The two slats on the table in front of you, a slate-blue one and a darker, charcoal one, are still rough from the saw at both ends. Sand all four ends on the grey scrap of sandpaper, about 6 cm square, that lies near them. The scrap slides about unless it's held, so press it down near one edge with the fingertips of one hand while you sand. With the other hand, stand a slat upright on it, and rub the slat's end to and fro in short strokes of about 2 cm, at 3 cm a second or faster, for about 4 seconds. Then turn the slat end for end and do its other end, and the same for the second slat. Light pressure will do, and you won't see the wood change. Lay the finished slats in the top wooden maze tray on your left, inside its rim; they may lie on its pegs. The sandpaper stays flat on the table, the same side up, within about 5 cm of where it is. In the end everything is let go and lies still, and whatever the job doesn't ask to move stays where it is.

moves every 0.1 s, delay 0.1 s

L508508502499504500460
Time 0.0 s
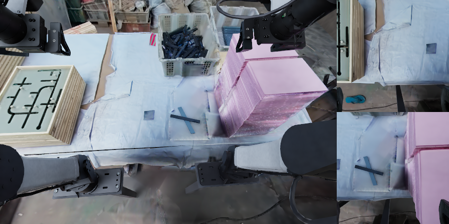C560 R561570342496589545600500507098 L424569330497589545600500507098

L516515504499509501460
L526522506499514502460
L531522506500517502473
L530519504501517503485
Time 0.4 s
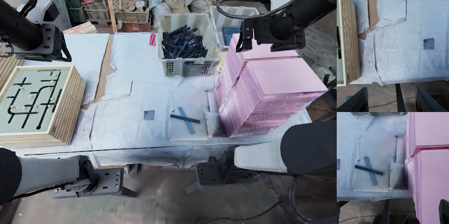C560 R561570342496589545600500507098 L429577331501591541600499498042

L530520505501518503500
L531521505501519503500
L530521505500518503500
L530521505500518503500
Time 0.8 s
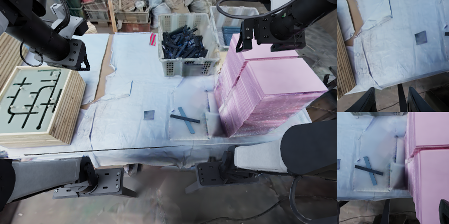C560 R561570342496589545600500507098 L440586334507592539598501480033

L531523506501519503500
L530525506500519503500
L531527506499519504500
L532528507499519504500
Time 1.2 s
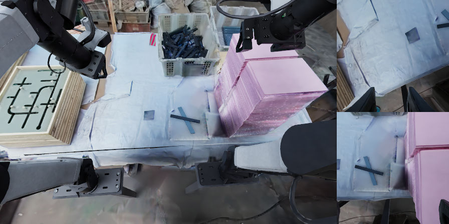C560 R561570342496589545600500507098 L449594336512592537593503462033

L532530507498519504500
L531530506498518504500
L531530506499518504500
L532530506499518504500
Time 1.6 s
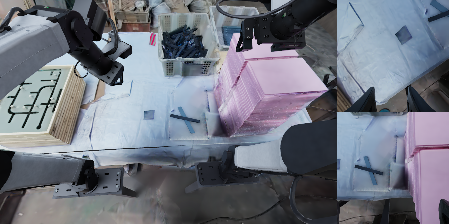C560 R561570342496589545600500507098 L460604338516593532584504446033

L523521504499513503500
L523522504499513503500
L525523506500515503500
L531529506499517504500
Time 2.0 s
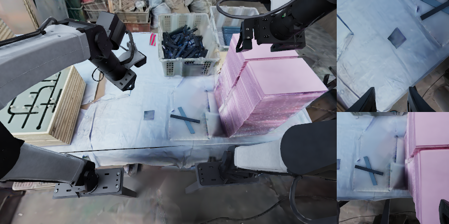C560 R561570342496589545600500507098 L468612340518594529576506435033

L523523503498513503500
L523523503499513503500
L526524506500514503500
L531530505499517504500
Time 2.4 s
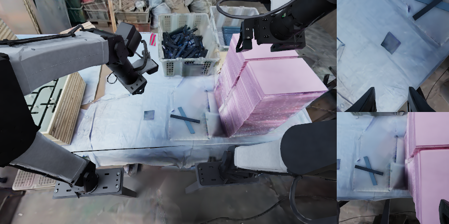C560 R561570342496589545600500507098 L476620342519595525566507425033

L523523503499513503500
L524521506500513503500
L528520509501514502500
L534526510501517503500
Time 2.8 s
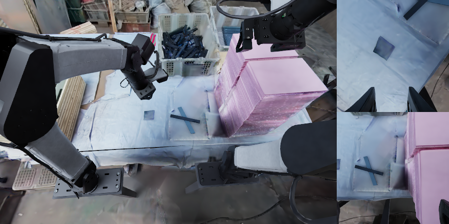C560 R561570342496589545600500507098 L483630343518597519556506417033

L527515511502513502500
L528513513503513501500
L531515516503514501500
L536522516502517502500
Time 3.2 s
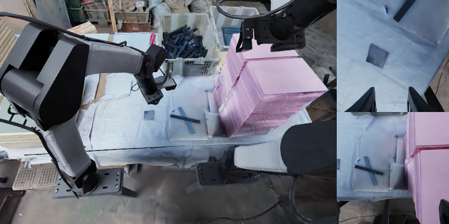C560 R561570342496589545600500507098 L490639344517598514545505411033

L528516511502514501500
L528516512503514501500
L531517514503515501500
L537525515502517502500
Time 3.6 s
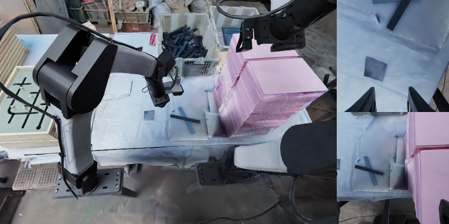C560 R561570342496589545600500507098 L497647346515598511533505406033

L528519510501514502500
L527519510501515502500
L530520513502516502500
L533527512501518503500
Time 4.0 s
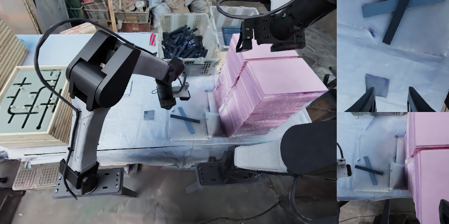C560 R561570342496589545600500507098 L505656348513599508520505402033

L530530507499519504500
L525527507499519504500
L522521508500517503500
L520516508501515502500
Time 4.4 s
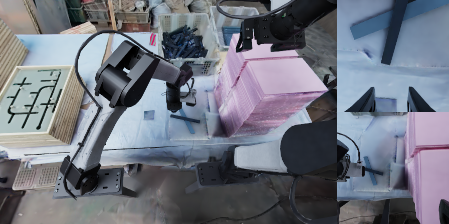C560 R561570342496589545600500507098 L512667350509600503504502400033

L517513506500514501500
L514511504500513501500
L512510503500512501500
L511509503500511501500
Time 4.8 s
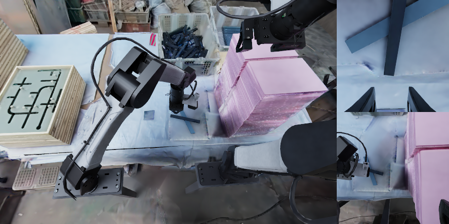C560 R561570342496589545600500507098 L515672351506600500493501400033

L511508502500510501500
L511508502500510501500
L511508502500509501500
L511507502500508500500
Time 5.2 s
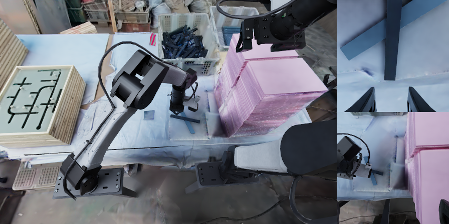C560 R561570342496589545600500507098 L516674352504600498485499401033

L509504502500506499500
L508502502500505499500
L508500502500504499500
L508500502501503499500
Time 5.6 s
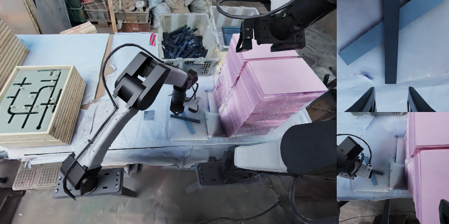C560 R561570342496589545600500507098 L516676352503600498482498402033

L508500501501503499500
L508501501501503499500
L507501501
L505501500
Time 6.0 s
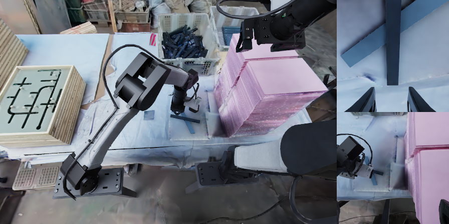C560 R561570342496589545600500507098 L517676352503600498480499402033

L502500500
hold
hold
hold
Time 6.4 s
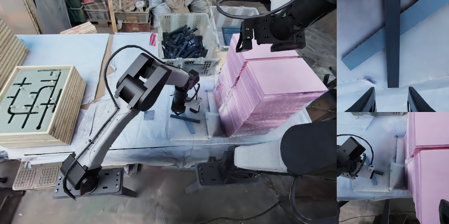C560 R561570342496589545600500507098 L518676352503600498479499402033

L503513498
L504524496
L503525495
L501524494
L501519499
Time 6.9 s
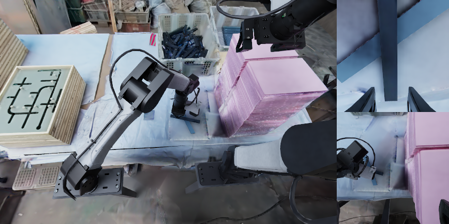C560 R561570342496589545600500507098 L519683351503600498478498403033

L501517500
L501515500
L501512500
L502507501
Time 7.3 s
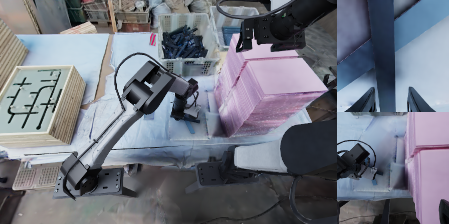C560 R561570342496589545600500507098 L519688350503600497478498403033

L502506501
L502507502
L502508501
L501510500
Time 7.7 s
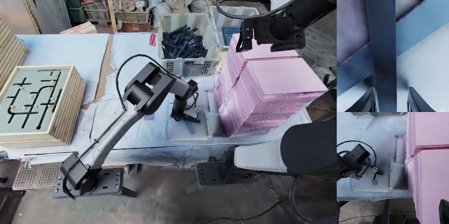C560 R561570342496589545600500507098 L519691350503600498478498403033

L501508501
L501506500
L500506499
L499506498
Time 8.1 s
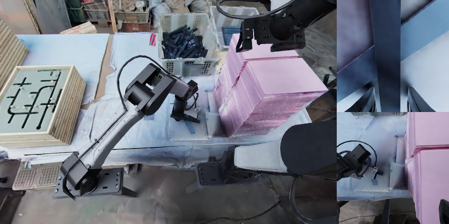C560 R561570342496589545600500507098 L519691351503600498478499403033

L499506498
L498506498
L498506498
L498505497
L498505497
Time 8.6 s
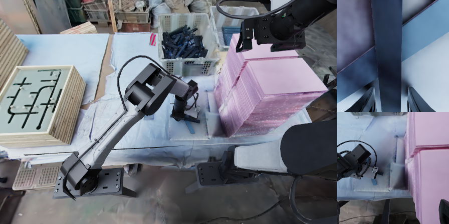C560 R561570342496589545600500507098 L519691351504600498478499402033

L498505498499500500468
L498505497499500500468
L497506495498500501485
L497505495498500501485
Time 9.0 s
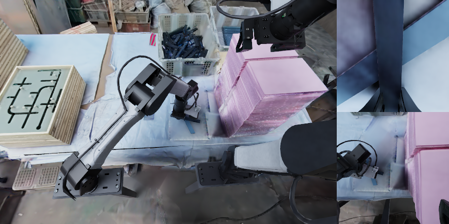C560 R561570342496589545600500507098 L520691352504600499478500402017

L497505496498500501485
R500500500500500500460 L495494496497499500490
R500500500500500500460 L493483496497499499490
R500500500500500500460 L488472497492498492490
R500500500500500500460 L483462497488497486490
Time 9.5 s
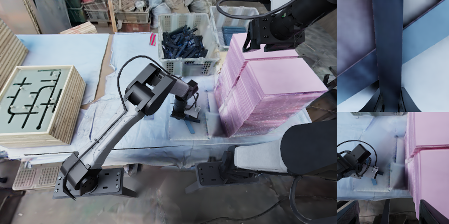C560 R561570342496589545600500507053 L519691350504600498478499402017

R500500500500500500460 L480452503487495479490
R500500500500500500472 L480444511489494475490
R492510502500496501488 L482440514492494472490
R484520504501492501500 L483441513494494470490
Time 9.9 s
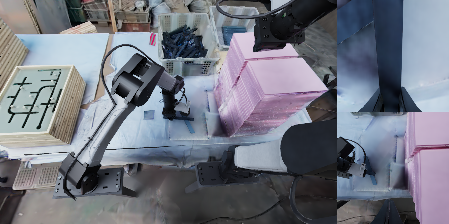C560 R561571342496589544600500507000 L509686348518597482486484402017

R476530504501487502500 L485447511496495472490
R471530502502485503500 L486453509498495475490
R469529501502484503500 L488456509500496477490
R476519500502487503500 L494461509501497482490
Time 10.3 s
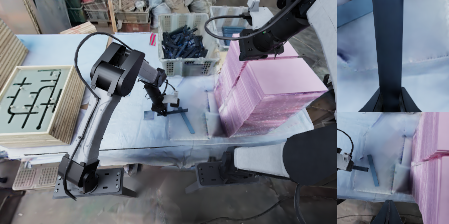C560 R555582344491590543598501518000 L501678349540589477491479403017

R476519500502487503500 L492461511503497482490
R474522502503486504500 L489461512504496481490
R469528502503484504500 L484460512504494480490
R475520500502488504500 L488463513505495483490
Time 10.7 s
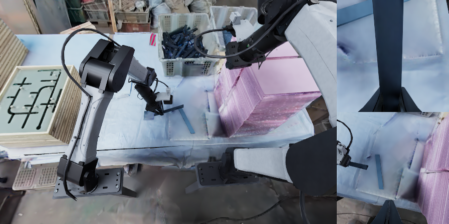C560 R548591346484589543595503531000 L496674349553582477494477403017

R475519499502487504500 L489463512505495483490
R474522502503486504500 L488463511506495482490
R469529502502484504500 L483462512506494481490
R476522499501488504500 L486465512506495484490
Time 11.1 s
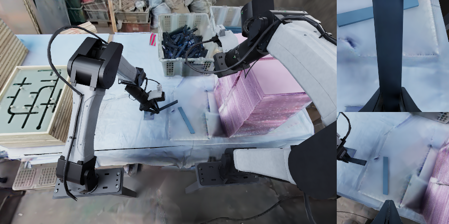C560 R541600347476588542591504542000 L491672349565574481498476403017

R476524500500487504500 L487465513508495484490
R474528502500486504500 L487466512509495483490
R469534502500484505500 L483465511509494481490
R475526499499488504500 L486467512508495484490
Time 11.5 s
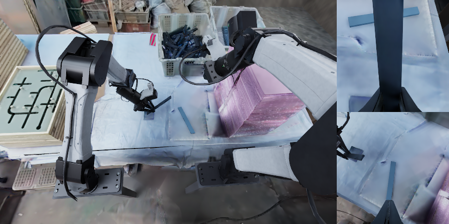C560 R534608349469586540585506553000 L486670350574565486502477403017

R475525498499487504500 L487467511509495484490
R473527501501486505500 L488468512510495483490
R470535501500484505500 L484469510510494482490
R477528496499488504500 L486471510509495485490
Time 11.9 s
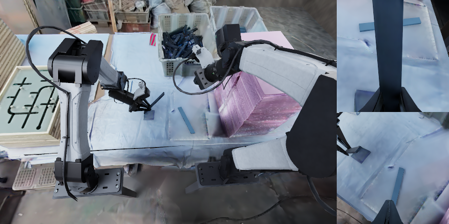C560 R527617351462584537577507563000 L481667351583556494506480402017

R476526497499487504500 L487474508509495485490
R473526500501486505500 L487477507509495484490
R469534500500484506500 L484479506509494482490
R477527495499487505500 L487482504507496485490
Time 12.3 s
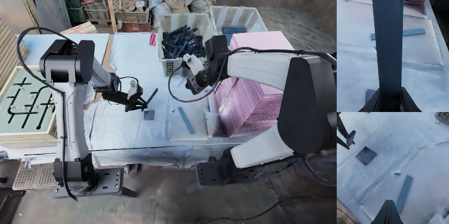C560 R520627352455583534569508572000 L477664354589545502510486402017

R477526495499487505500 L489487501506497485490
R473527498501486506500 L491490500508497484490
R469534498501484506500 L488491502509496482490
R477527493499487505500 L489489502507496485490
